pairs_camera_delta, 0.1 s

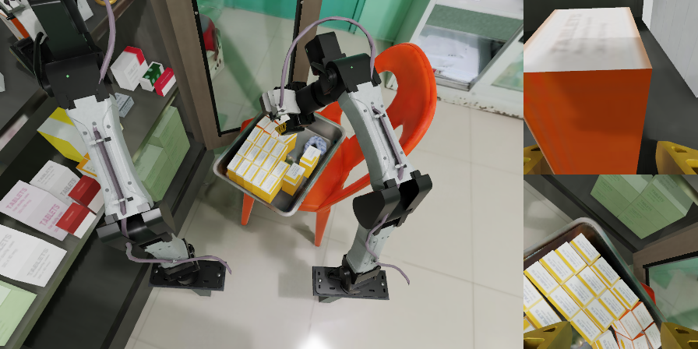R 36 -142 738, -65 22 72, -26 -96 5, 51. L -424 -252 573, -79 -39 48, 59 -70 41, 51. Camera 895, 2 -47 -88

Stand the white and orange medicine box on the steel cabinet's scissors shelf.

R: position x=+0 y=+0 z=+0 grip=+1 | L: position x=+30 y=+12 z=-22 rotation rx=+0.7 ry=-0.3 rz=+0.3 grip=+1
